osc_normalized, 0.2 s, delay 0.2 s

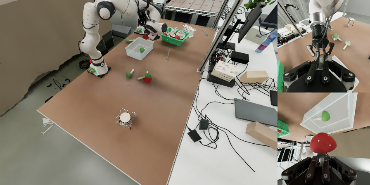R 293 -5 299, -75 51 -43, -56 -83 -2, 19. L 295 -9 336, 58 -40 -71, -63 -78 -7, 19. Camera 851 -1144 874, -31 51 -80, 87 48 -2

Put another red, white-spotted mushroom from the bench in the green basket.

[0.002, 0.001, 0.003, 0.000, 0.000, 0.000, -0.14, -0.002, -0.002, 0.001, 0.000, 0.000, 0.000, 0.99]
